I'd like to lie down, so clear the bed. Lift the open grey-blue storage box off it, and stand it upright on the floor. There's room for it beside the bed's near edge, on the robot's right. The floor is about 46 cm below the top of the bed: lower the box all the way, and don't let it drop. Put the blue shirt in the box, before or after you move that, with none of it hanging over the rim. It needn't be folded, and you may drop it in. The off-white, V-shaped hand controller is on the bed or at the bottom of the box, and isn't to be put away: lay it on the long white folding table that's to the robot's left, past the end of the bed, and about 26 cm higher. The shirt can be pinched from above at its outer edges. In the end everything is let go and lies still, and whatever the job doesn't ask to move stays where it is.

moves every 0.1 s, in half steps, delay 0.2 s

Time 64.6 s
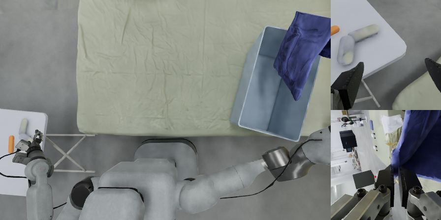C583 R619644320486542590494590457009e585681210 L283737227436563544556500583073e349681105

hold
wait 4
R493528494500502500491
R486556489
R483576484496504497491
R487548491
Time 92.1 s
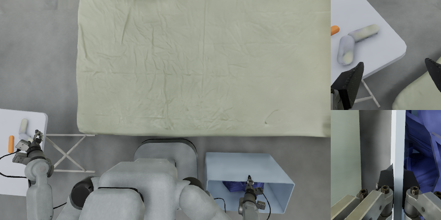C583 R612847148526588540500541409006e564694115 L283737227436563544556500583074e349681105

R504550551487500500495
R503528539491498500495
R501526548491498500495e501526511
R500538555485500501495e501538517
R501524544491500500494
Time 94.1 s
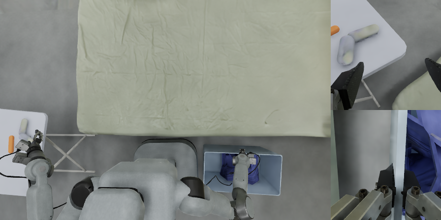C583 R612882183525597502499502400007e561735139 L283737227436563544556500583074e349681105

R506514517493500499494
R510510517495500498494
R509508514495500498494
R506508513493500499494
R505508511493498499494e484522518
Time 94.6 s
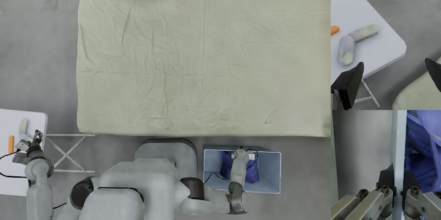C583 R612886186526597497499497400006e557741143 L283737227436563544556500583074e349681105

R505508511496498500495e482524517
R508502507
R509498505
R506498504
R506498504
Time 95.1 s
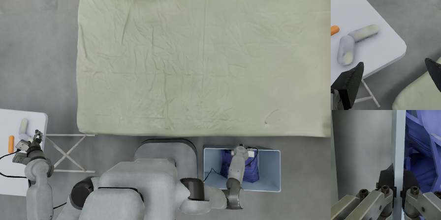C583 R612888188525597495499495400006e555745147 L283737227436563544556500583074e349681105

R505496502
R504496503
R504496503
R504498503
R504498503
R505498502
R504498500
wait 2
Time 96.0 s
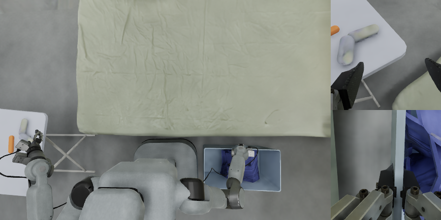C583 R612888189525597495499495400006e555745147 L283737227436563544556500583074e349681105

hold
R501500497497500499540
R501500497497500499540
R494502501501500502531
R488506499501500502512
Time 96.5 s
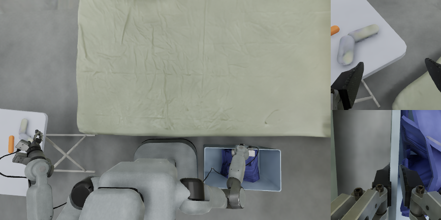C583 R614887189527596493500493400023e555745147 L283737227436563544556500583074e349681105

R489506501
R492504502
R497502504
R497500504
R489452501
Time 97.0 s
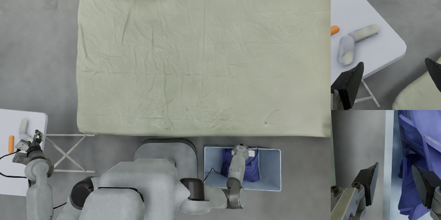C583 R613888188526596493500493400044e555744146 L283737227436563544556500583074e349681105

R481406498
R486382493504498498500
R485380492507498497500
R485384474510498493500e483424402
R489388463513498490500e468424400
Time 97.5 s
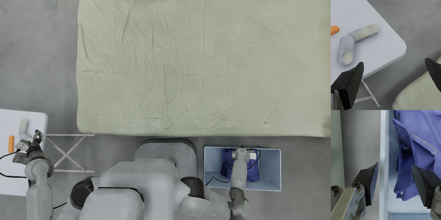C583 R609871186526596494499494400044e557734133 L283737227436563544556500583074e349681105

R489390452512500488500
R491388453512500488500
R490388456512498488500
R491388453512498488500
R495432471507500492500
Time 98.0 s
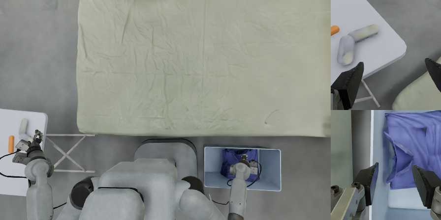C583 R606843176535594504499505400044e550714111 L283737227436563544556500583074e349681105

R502474490
R503494505
R504496503
R504498500
R504498500
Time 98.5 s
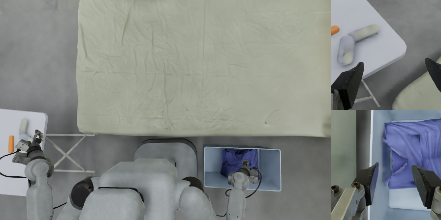C583 R605832171539592508499509400044e544704103 L283737227436563544556500583074e349681105

R503498501
hold
hold
hold
hold
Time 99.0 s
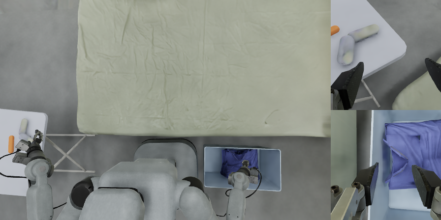C583 R605832171539592508499509400044e544704103 L283737227436563544556500583074e349681105

hold
hold
hold
hold
hold
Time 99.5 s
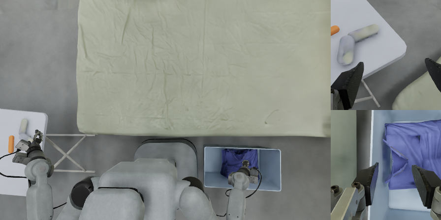C583 R605832171539592508499509400044e544704103 L283737227436563544556500583074e349681105

done
